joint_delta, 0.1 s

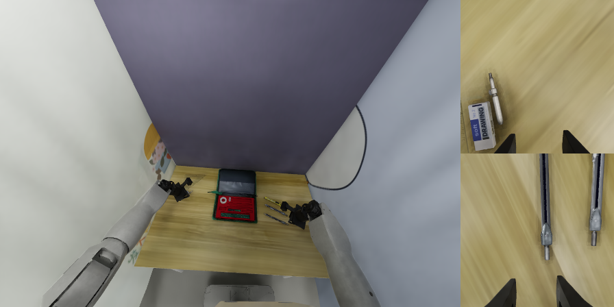R joints 8 -14 -1 95 57 -27 77, 444 -270 107, 13 23 -97, 88 -48 1, 26. L joints 20 37 -31 -60 -2 22 49, 608 349 77, 27 -36 -89, -80 -60 0, 29. Torso joints -108. Base. Camera 157 61 944, 69 1 -73, 1 -100 0

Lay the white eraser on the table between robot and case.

R500500500500500500500502 L503501510532505509491501 B500500500
